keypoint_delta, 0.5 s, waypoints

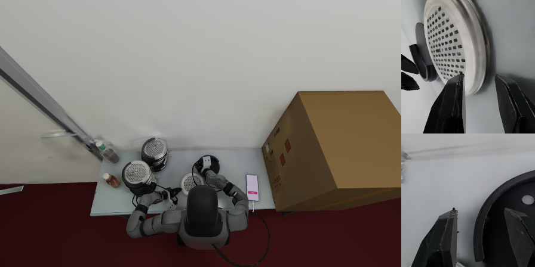R 4 1141 431, -40 58 71, 91 33 25, 42. L -115 1163 266, 69 62 36, -55 78 -30, 26. Camera 1197, 1 87 50, 100 -1 0

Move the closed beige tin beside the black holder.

R549507467439477427422509453 L500500500498503499503496501
